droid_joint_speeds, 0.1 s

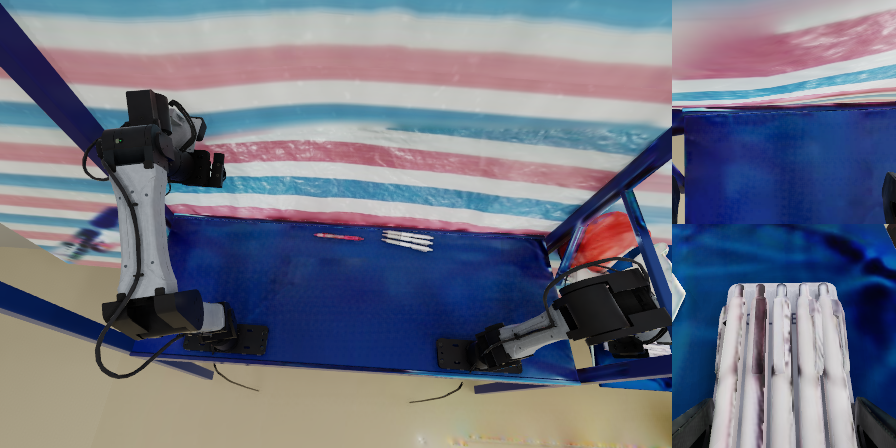R joints -74 96 30 26 16 13, 63 -691 26, -5 -79 -61, -100 7 0, 69. L joints 13 78 99 -84 7 12, 277 352 303, 47 -2 -88, -1 -100 1, 98. Camera -161 44 924, 48 2 -88, 7 -100 2

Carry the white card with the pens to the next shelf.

[-0.06, 0.24, 0.03, 0.20, -0.04, -0.04, 0.41, 0.00, 0.00, 0.00, 0.00, 0.00, 0.00, 0.00]
